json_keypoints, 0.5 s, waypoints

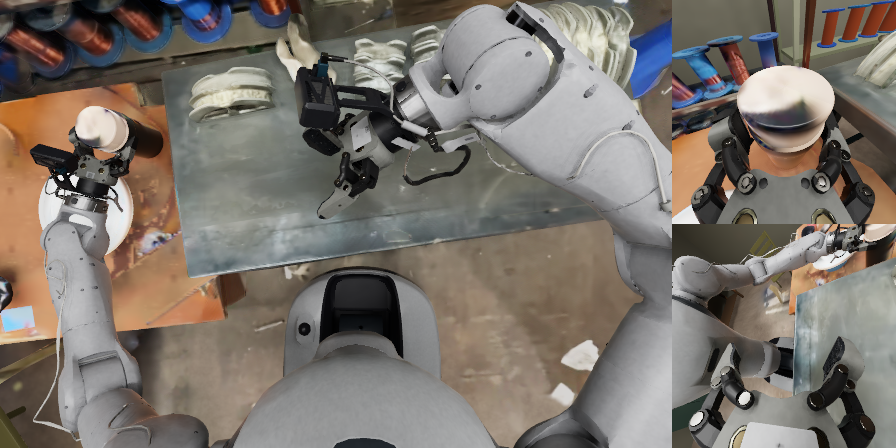R 367 69 379, -44 81 -38, 82 19 -54, 120. L 510 544 138, 97 -24 -8, -25 -97 -8, 96. Camera 303 1 836, 1 8 -100, 0 -100 -8
{"right": {"points": [420.4, -28.7, 424.9, 309.9, 55.1, 416.9, 424.7, 82.2, 341.4]}, "left": {"points": [393.8, 572.9, 147.1, 495.4, 487.6, 133.4, 524.3, 599.5, 142.4]}}

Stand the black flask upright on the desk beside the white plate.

{"right": {"points": [420.4, -28.7, 424.9, 309.6, 55.0, 417.0, 424.9, 82.3, 341.2]}, "left": {"points": [394.0, 572.7, 146.7, 500.6, 507.0, 134.8, 519.5, 579.8, 140.7]}}
